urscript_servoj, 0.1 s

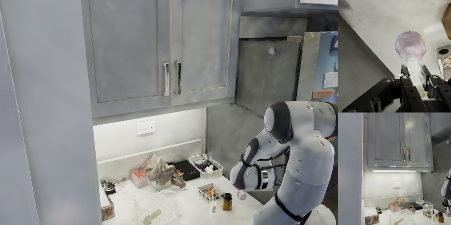R joints -29 -8 -6 -164 -1 189 -3, 398 -272 100, 43 -29 -85, 55 84 0, 22. Camera -325 714 851, 77 -56 -30, -59 -81 0
servoj([-0.5068, -0.1341, -0.1044, -2.8700, -0.0179, 3.2966, -0.0461])
rq_move(191)

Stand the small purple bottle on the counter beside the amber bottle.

servoj([-0.4981, -0.0406, -0.1167, -2.8827, -0.0402, 3.4287, -0.0152])
rq_move(255)
